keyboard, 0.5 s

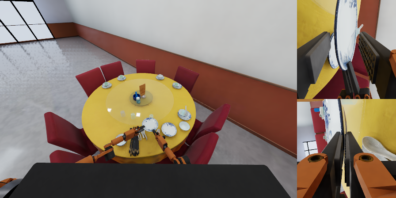R 55 822 438, -40 32 86, 11 95 -30, 2. L -48 806 461, 74 31 60, 24 -95 19, 35. Base. Camera 958, 0 68 73, 100 -1 0

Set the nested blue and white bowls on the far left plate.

R> x2 L> a26 r29 s20 z2 B 0 0 -0.1
